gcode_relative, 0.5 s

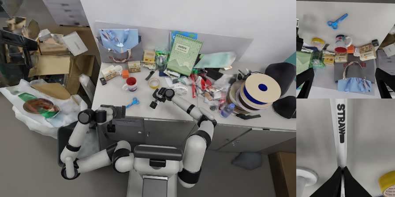R 497 -29 53, 17 -10 -98, 53 85 0, 4. L 281 243 317, 56 -2 -83, 2 100 -2, 89. Camera -130 27 1270, 46 3 -89, 5 -100 -1

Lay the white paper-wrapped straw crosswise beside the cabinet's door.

T1 G91 G1 X-44.2 Y30.7 Z7.0 A-0.2 B-0.1 C-17.7 S0.0
T2 G91 G1 X0.0 Y0.0 Z0.0 A0.0 B0.0 C0.0 S88.9
